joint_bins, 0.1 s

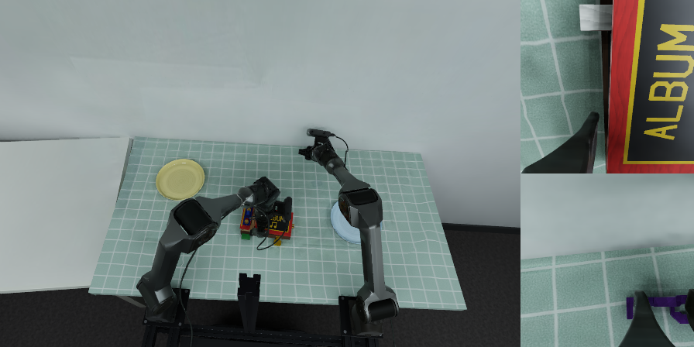R joints 15 140 -110 -21 31 32, 588 -178 27, 58 -4 -82, -9 -100 -2, 32. L joints -46 118 -82 1 59 47, 274 18 42, -1 2 -100, -99 10 1, 99. Camera -141 30 1025, 53 1 -85, 6 -100 3

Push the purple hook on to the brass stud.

127 128 128 128 128 127 82 128 129 129 128 126 128 255
